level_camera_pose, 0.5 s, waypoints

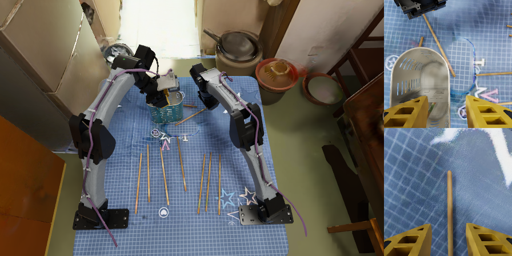R 92 881 606, 18 95 25, 54 12 -83, 28. L -93 735 522, 53 85 6, 12 -1 -99, 32. Camera 920, 1 88 47, 100 -1 0
R523720402518595525554512417028 L477684381553585506512499401032

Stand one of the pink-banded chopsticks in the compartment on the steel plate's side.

R523727403516595527554515417027 L477684380552585505512499401033
